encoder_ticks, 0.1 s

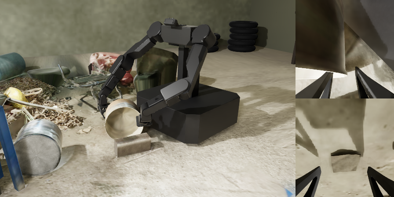R joints -31 39 80 -25 82 -3 -37, 436 -507 31, 1 0 -100, 34 94 0, 81. L joints 40 -8 -73 44 -29 -61 40, 439 -16 130, -43 -65 -63, -83 55 0, 39. Torso joints 321. Base. Camera 1512 1211 906, -63 -69 -34, -74 67 0
1696,2495,2959,1765,2976,2014,1624,81,2506,1957,1213,2552,1718,1359,2499,39,321,0,0,2048

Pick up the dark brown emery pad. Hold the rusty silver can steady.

1697,2487,2959,1779,2976,2009,1625,82,2502,1962,1212,2547,1717,1364,2499,39,321,0,0,2048
